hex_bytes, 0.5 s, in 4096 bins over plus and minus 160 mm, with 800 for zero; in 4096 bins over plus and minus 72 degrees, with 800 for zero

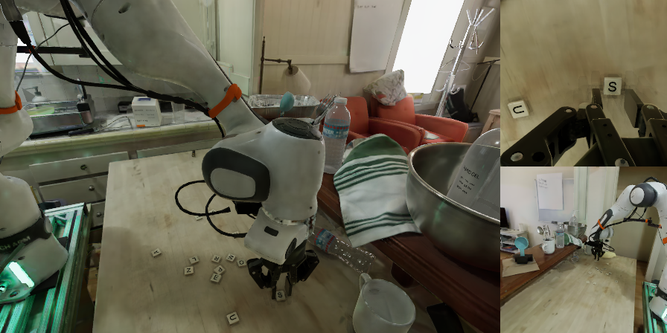R 73 447 323, 2 100 0, 98 -2 20, 29. Camera 477, 1 46 89, 100 -3 0

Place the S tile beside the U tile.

8007FB8067FF800805AA8
